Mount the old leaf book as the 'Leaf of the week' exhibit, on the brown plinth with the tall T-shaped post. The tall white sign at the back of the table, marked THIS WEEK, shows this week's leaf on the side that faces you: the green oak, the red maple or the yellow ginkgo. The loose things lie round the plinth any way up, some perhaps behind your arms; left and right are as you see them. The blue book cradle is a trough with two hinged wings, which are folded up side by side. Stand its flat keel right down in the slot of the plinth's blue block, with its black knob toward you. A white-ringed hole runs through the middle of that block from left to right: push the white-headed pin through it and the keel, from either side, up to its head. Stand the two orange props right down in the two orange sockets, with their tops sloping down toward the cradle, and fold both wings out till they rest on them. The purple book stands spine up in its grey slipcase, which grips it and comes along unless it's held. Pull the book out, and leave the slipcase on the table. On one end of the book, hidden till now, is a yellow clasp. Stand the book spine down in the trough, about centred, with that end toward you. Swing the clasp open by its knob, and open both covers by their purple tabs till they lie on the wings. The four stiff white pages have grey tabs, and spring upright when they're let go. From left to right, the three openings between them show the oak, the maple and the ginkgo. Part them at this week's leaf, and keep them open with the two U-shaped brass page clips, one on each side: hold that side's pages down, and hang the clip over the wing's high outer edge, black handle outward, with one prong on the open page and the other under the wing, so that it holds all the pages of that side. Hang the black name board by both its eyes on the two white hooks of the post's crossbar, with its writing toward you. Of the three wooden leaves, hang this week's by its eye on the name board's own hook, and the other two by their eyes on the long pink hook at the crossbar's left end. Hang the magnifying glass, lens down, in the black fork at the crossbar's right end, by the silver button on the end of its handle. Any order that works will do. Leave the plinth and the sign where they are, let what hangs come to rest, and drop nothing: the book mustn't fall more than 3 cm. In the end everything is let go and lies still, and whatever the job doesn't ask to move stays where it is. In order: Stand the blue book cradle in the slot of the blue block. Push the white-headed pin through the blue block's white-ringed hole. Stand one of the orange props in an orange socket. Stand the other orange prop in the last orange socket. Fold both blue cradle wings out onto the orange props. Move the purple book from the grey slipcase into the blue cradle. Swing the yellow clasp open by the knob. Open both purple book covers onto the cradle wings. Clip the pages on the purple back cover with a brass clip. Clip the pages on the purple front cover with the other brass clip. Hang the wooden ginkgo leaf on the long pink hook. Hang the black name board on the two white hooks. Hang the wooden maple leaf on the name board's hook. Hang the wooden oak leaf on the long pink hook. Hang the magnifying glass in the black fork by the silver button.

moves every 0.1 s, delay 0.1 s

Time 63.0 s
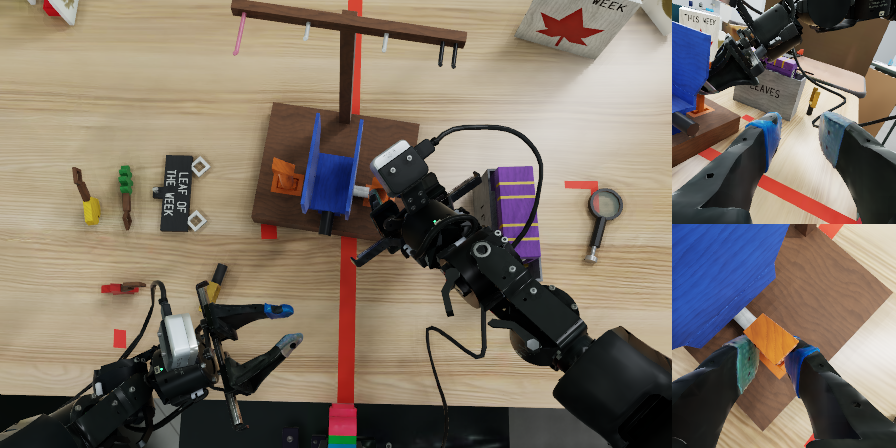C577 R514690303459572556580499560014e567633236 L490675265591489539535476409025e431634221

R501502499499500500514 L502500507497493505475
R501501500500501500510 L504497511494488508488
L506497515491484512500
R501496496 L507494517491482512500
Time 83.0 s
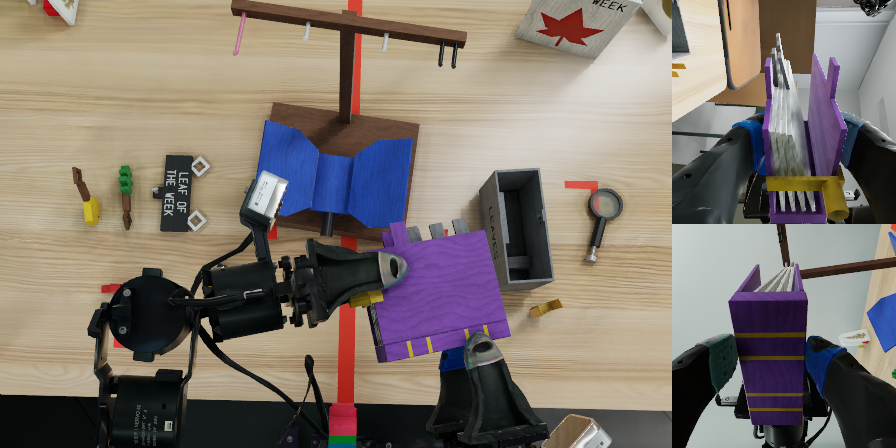C577 R526638258484497599487599501040e568611176 L514637272597514517514401499038e460644209

L500501500500500500463
L500501500500500500463
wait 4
R499499500501500501514
R499499500501500501512
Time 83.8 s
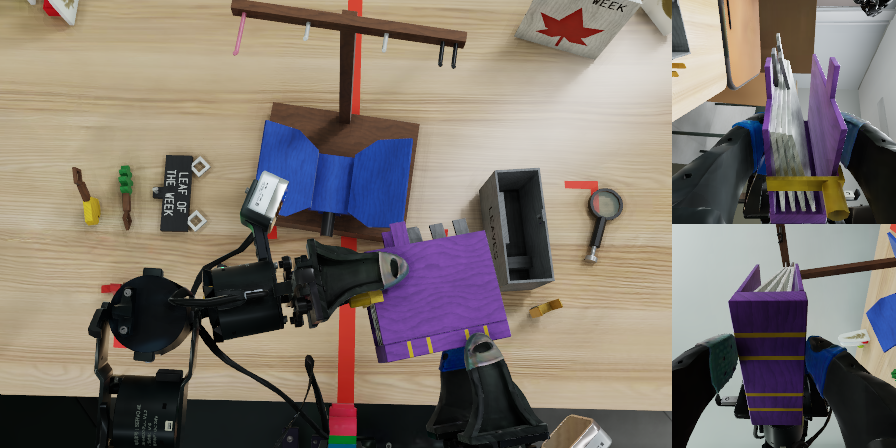C577 R526638258484497599486599501041e568611176 L514638272598514517514401499038e460644209

R499499500501500500509
R499502500
R499502500
R500502500
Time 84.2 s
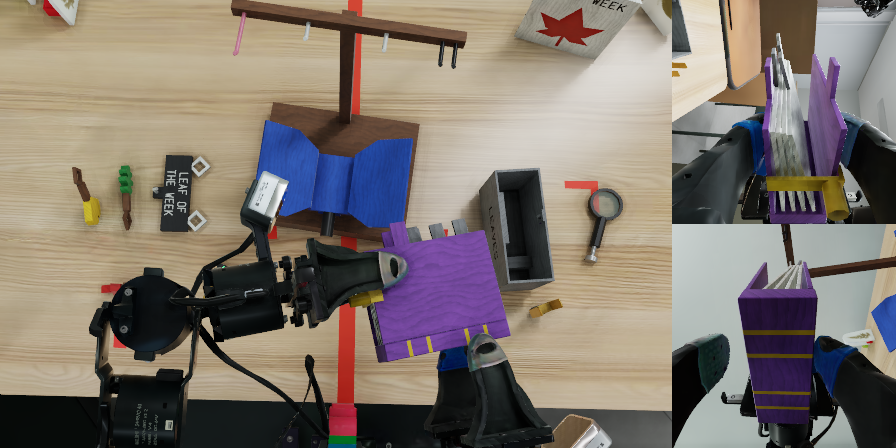C577 R526637258484495599486599503051e568611176 L514638272597514517514401500038e460644209

R501502495
R502502489
R505502480499500499500 L498502503503498503490
R507503475499500498500e530492520 L497505507506495506490
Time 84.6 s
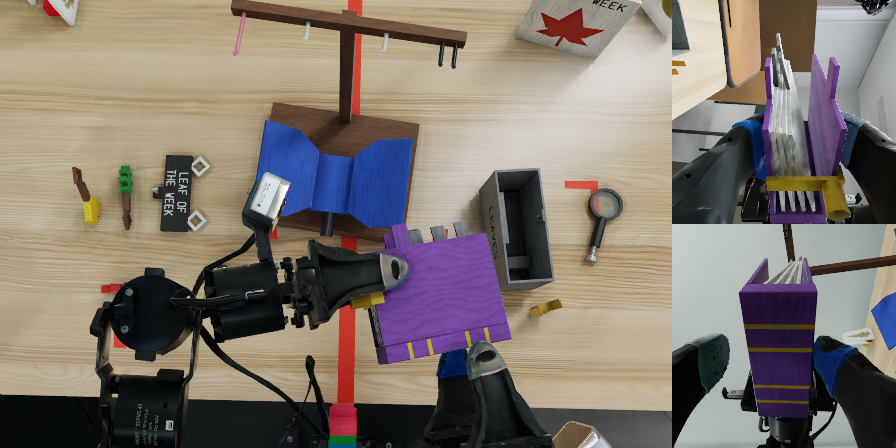C577 R526637255483495598486599503051e571609177 L514638271598514517515401499038e460643208

R512507487500498489500e538497530 L494511513513490512490
R512512501499494481500 L493511513517489515490
R517512512500495476500 L493512513518488516490
R519512517501495474500 L493511513518489516490
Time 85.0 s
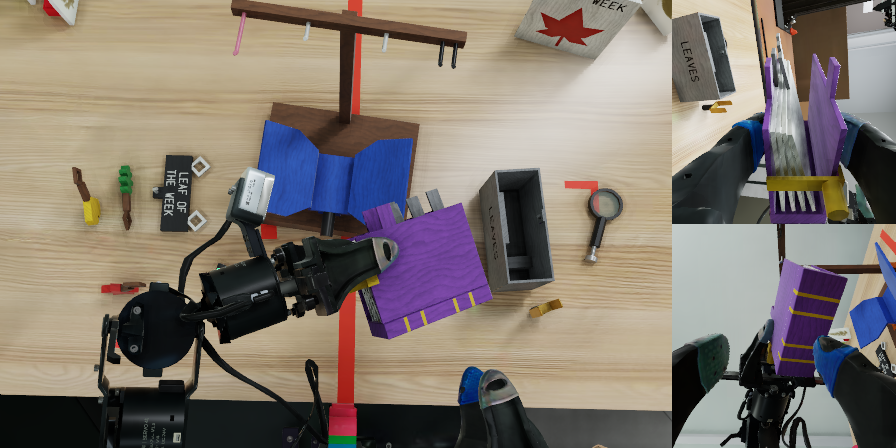C577 R531640252478499597508600502051e580606185 L510644279587529539538409483038e458643205

R520512518501495473500e520493524 L493512513518489516490e487496489
R520512519502495473500e519492525 L494512514519488516490e486495490
R519511519502495473500 L494514512518489517490
R520512519501495472500 L495513512518489516490
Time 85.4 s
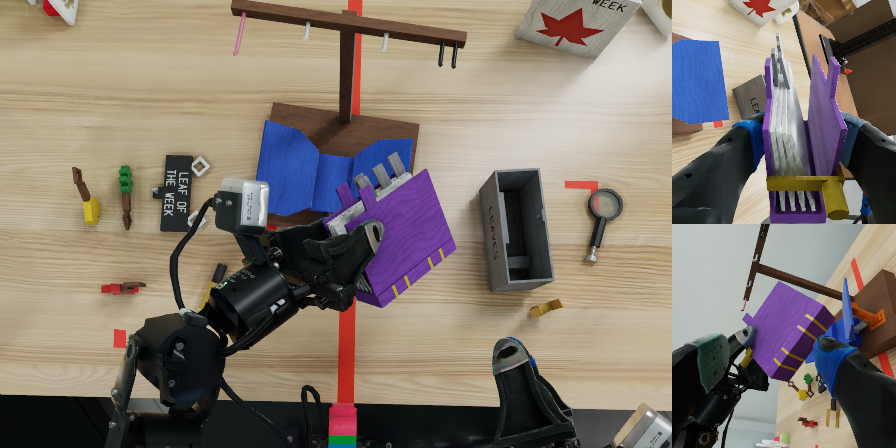C577 R538645260471508595544589506051e587603193 L506649286569536563564429470038e456641201

R520512519501495472500 L495514513518488516490
R521512519502495473500 L496515513517488515490e498499498
R521512519502495473500 L495515513517489516490e496500503
R521512519501495473500 L494516513517489518490
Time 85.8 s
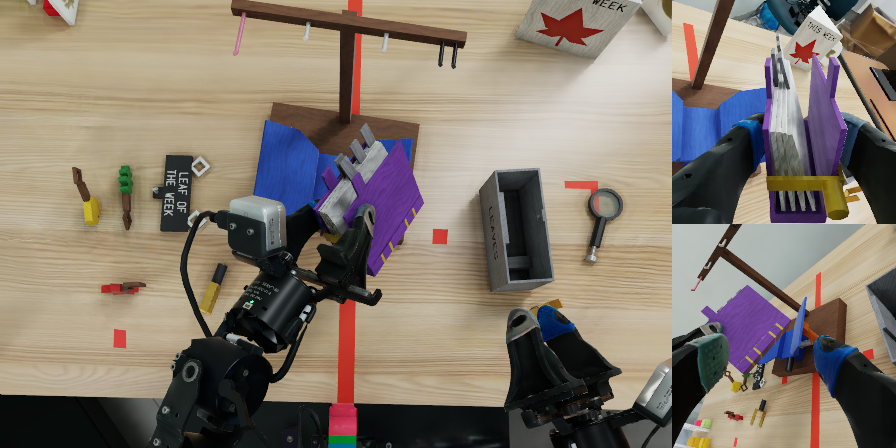C577 R545651266468519593574566512051e591599199 L502655292547530583584456469038e457641199

R521511520502495473500e503495507 L493514515518488517490
R521511520502495473500e502497504 L494514516518487516490
R522510520502496473500 L495515516517488516490e506506518
R521510519502495473500 L495516515516488516490e505507523
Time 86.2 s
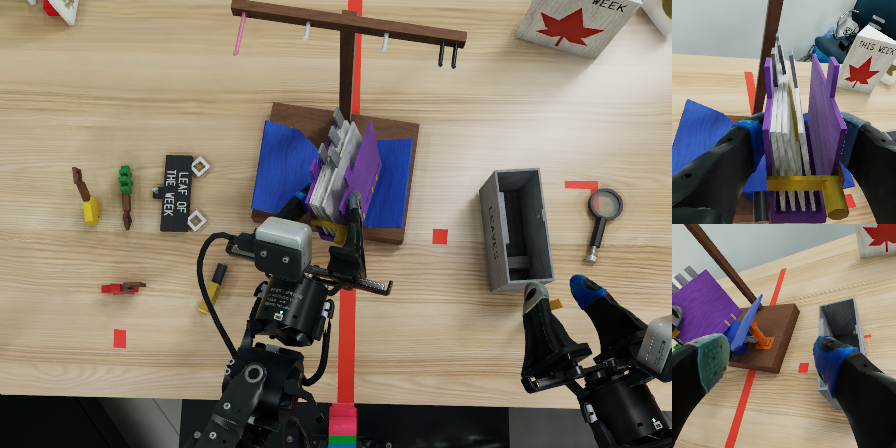C577 R553656273469530590592534520051e593598203 L498661298523516596597485479038e460642203

R520509519502495474500 L497517512513492513490
R520509518502496476500 L498519508509495509490
R515506513502498484500 L500514504504498504490
R510504508501499490500 L500509503
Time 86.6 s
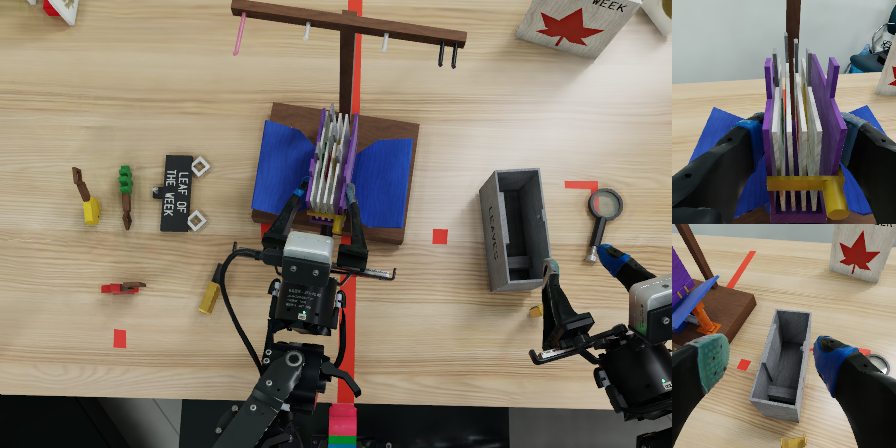C577 R559659280473537589596504527051e593598206 L497668300514506599599501486038e462644209

R506502504500500495500 L500502503e495501508
R504500502 L499499502e494501507
R503500500 L501497501
R502500500
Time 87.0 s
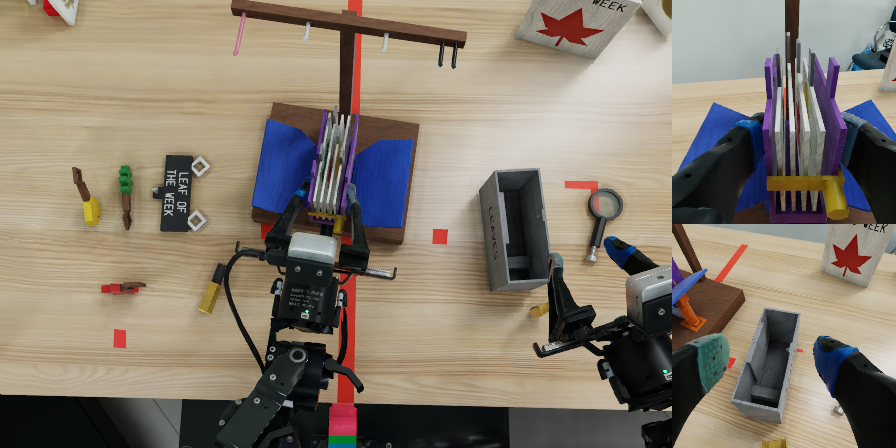C577 R560659281474538589596500528051e593598207 L498669301514505599599502486038e462644211

R502500501 L499498502
R502500501 L499498502
hold
hold
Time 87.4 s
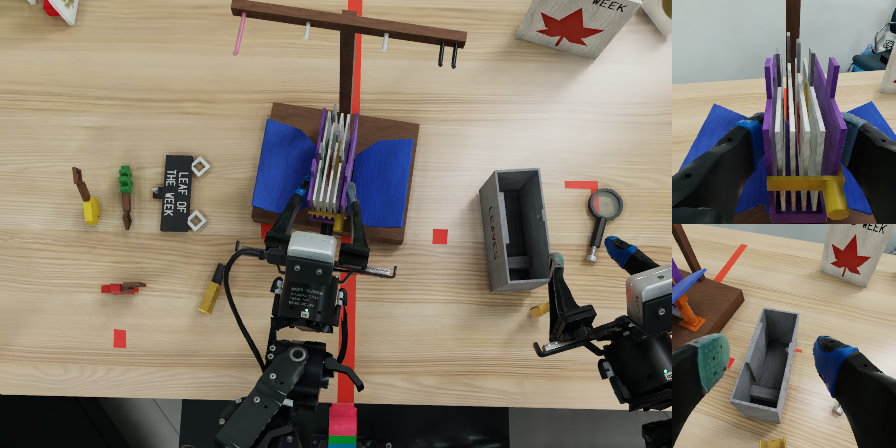C577 R560659281474538589596499528051e593598207 L497669301513505599599501486038e462644211

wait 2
L499500499
L500501497500500501490
L500503498
L501504498
L501507498e496500505
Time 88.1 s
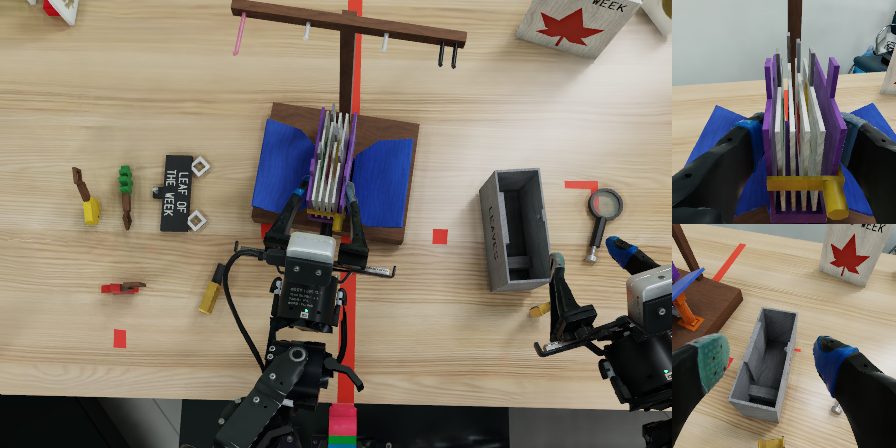C577 R560660281474538589596499528051e593598207 L497668301513504599599502487038e462644211

L500509499e495501506
L500509500
L500509500
L501508500
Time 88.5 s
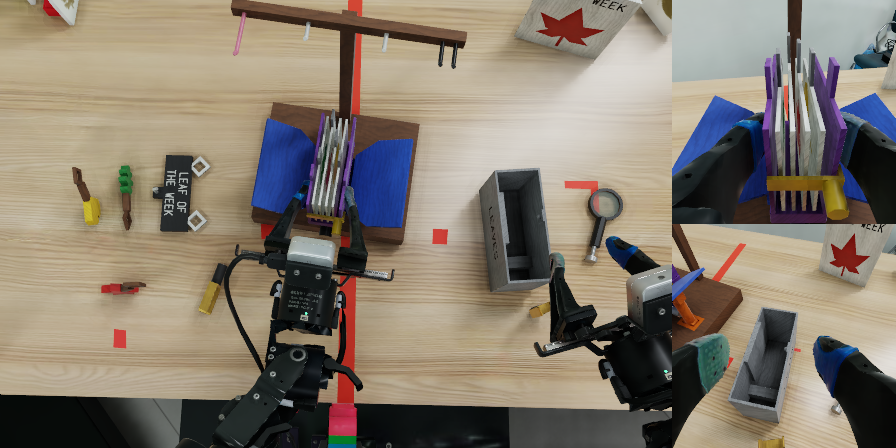C577 R560660281474538589596499528051e593598207 L497672300513504599599503486038e461644213

L500507500
L500505500
L500505500
L501504499
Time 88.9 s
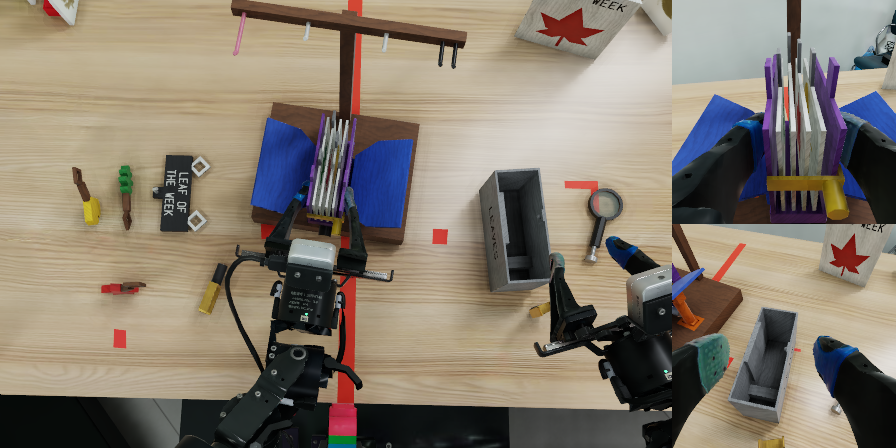C577 R560660281474538589596499528051e593598207 L497672301513502599599503486038e462644214

L501505499
L500505499
L500505499
L501504499
L501504499
L500504499
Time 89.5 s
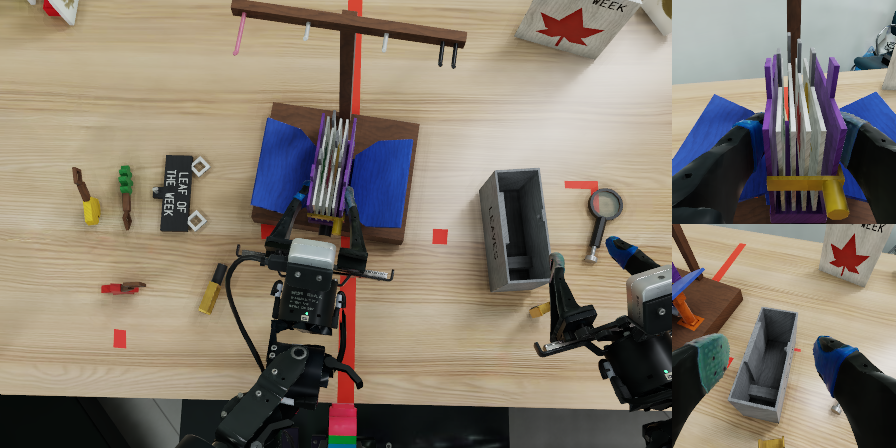C577 R560660281474538589596499528051e593598207 L497672301513502599599503487038e462644214

L500503499
L500503499
L500502500
L500502500
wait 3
L500501500499500500518
L500501500500500500518
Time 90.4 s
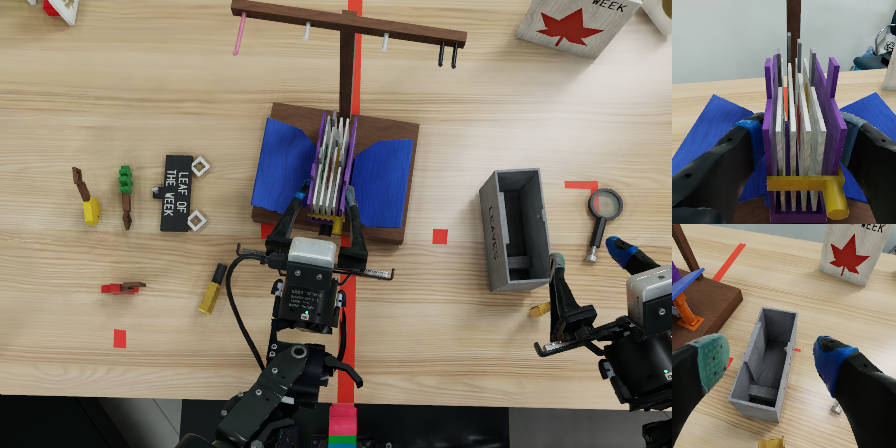C577 R560660281474538589596499528051e593598207 L497672301514503599599503486040e462644214

L499499500500500500514
L500492501503500500500
L500491496
L499492490
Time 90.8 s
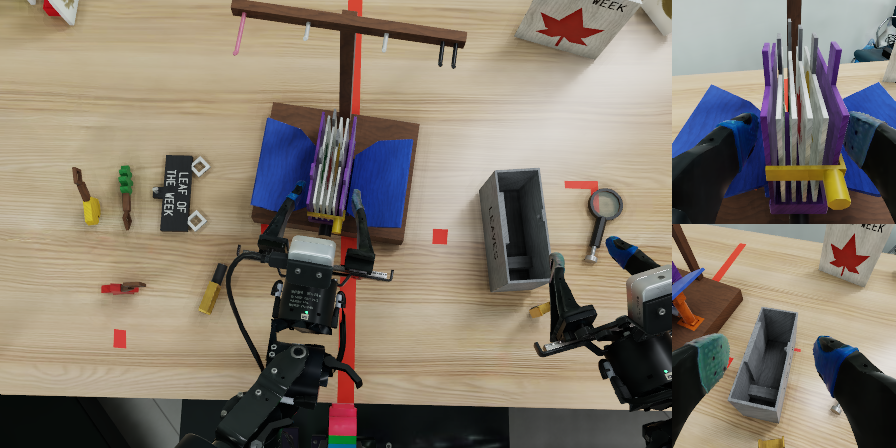C577 R560660281474538589596499528051e593598207 L497673301513505599599502487054e461644212

L497491481500500501500e485497485
L496489474498501502500e481495479
L496491478490502504500
L496494485483501506500
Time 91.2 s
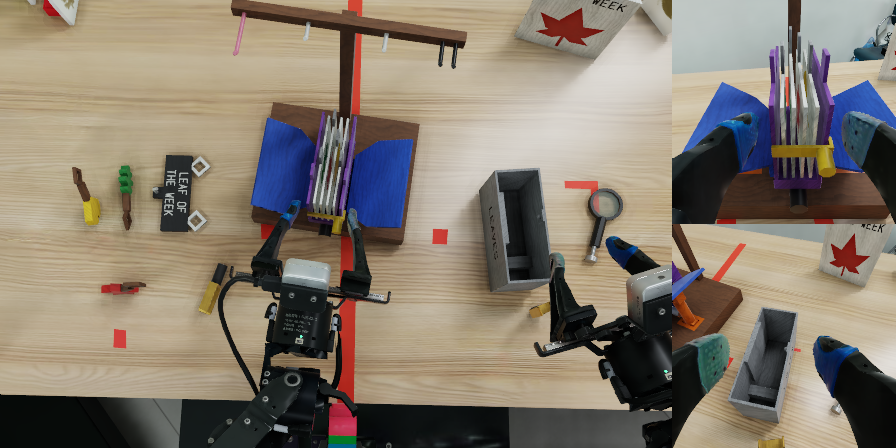C577 R560660281474538589596499528051e593598207 L495672292513515598599503486054e456643207

L498492491481501507500
L500493493479502507500e497497491
L502496492478501505500e509500492
L502498492477497503500
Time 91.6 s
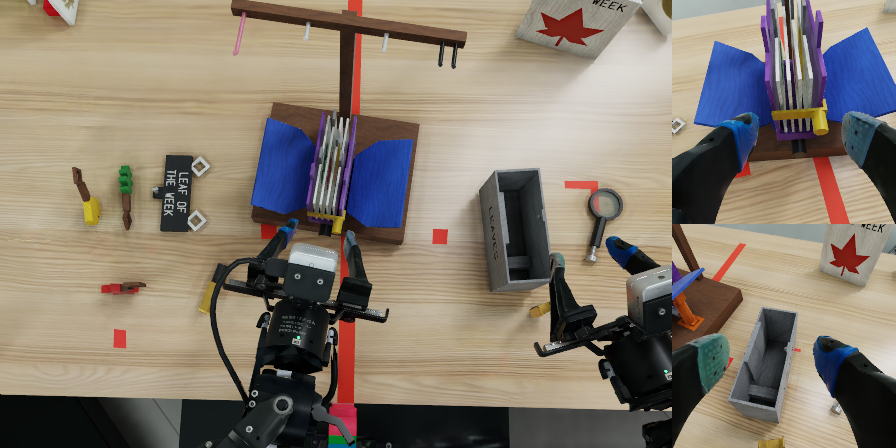C577 R560660281474538589596499528051e593598207 L495672288512548587598508482054e453642205

L508499493479497501500
L510498495482497500500
L508497498488497499500e519503506
L504496500494498499500e515502502
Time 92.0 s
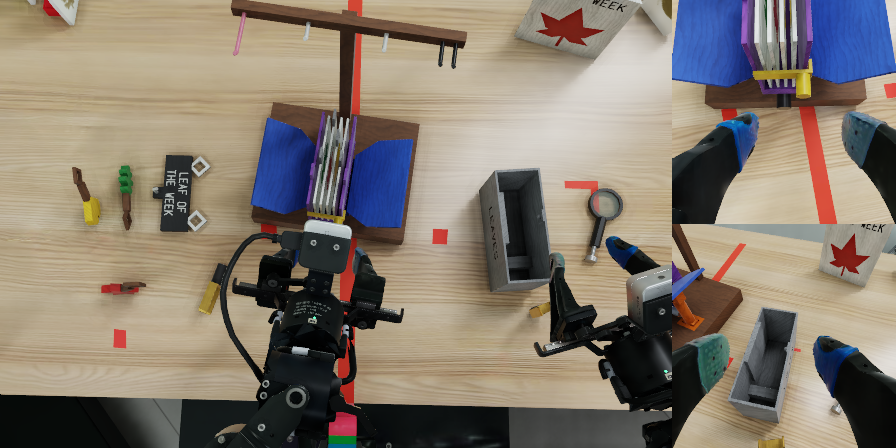C577 R560660281474538589596499528051e593598207 L499674284509572569599503484054e458643206

L500497501
L498497503
L498496503
L497497503
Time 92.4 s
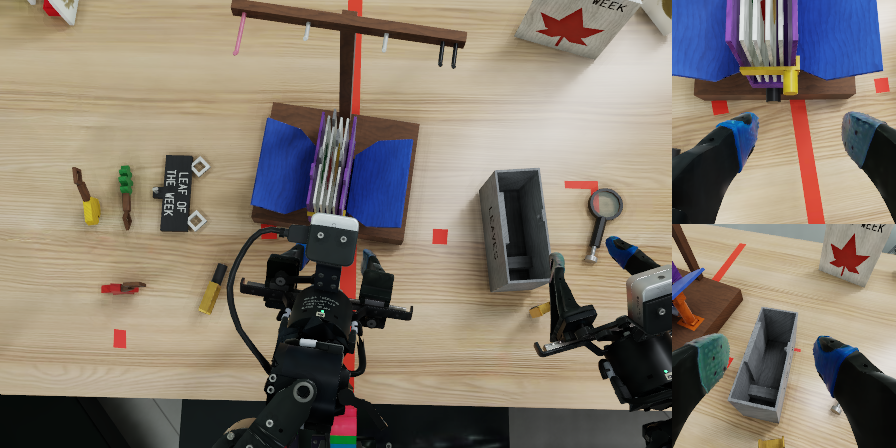C577 R560660281474538589596499528051e593598207 L500675283510574566599501484054e461643206

L497497503
L498497503
L498497502
L499498501
hold
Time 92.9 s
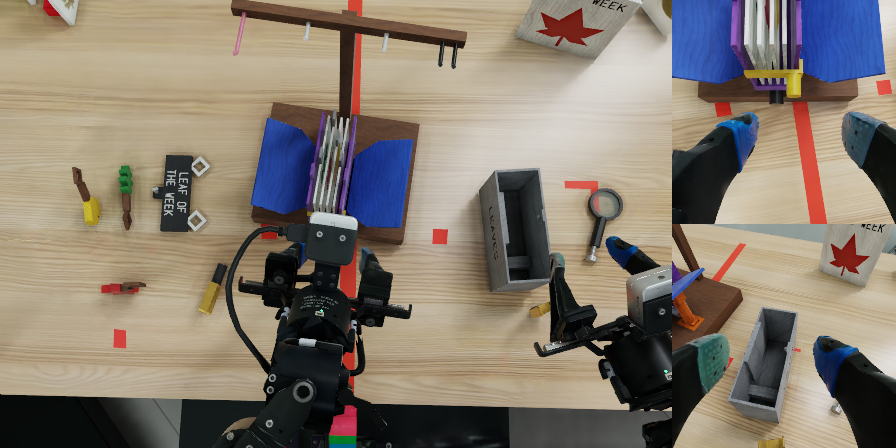C577 R560660281475538589596499528051e593598207 L499674284509574567599502485054e461643206

hold
hold
L500500500500500501473
L500500500500500501473
L501500500499500500486
